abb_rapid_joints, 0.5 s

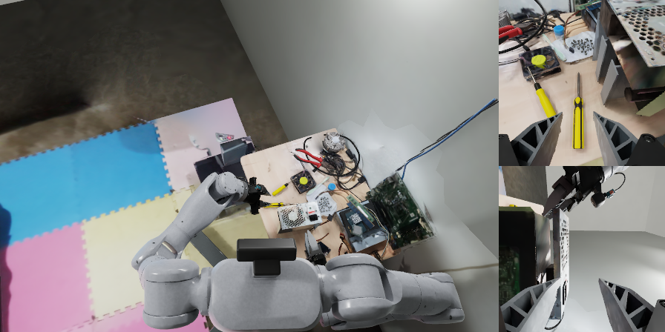R joints -101 -26 3 -108 -20 44 -85, 185 -181 177, 97 23 0, 0 0 100, 39. L joints 73 -66 -47 -89 7 24 -56, 340 -58 90, 3 -71 -71, -100 -5 0, 33. Camera -20 43 1268, 40 -2 -92, -2 -100 2
T_ROB_R: MoveAbsJ [-101.5,-26.2,3.3,-107.6,-19.5,43.8,-84.9], vmax, fine, tool0;
T_ROB_R: g_MoveTo 39.3;
T_ROB_L: MoveAbsJ [73.4,-65.9,-46.9,-89.3,7.0,24.3,-55.9], vmax, fine, tool0;
T_ROB_L: g_MoveTo 33.4;

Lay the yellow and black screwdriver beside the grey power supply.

T_ROB_R: g_MoveTo 40.0;
T_ROB_L: MoveAbsJ [73.3,-65.7,-47.0,-89.4,6.9,24.3,-56.0], vmax, fine, tool0;
T_ROB_L: g_MoveTo 33.8;
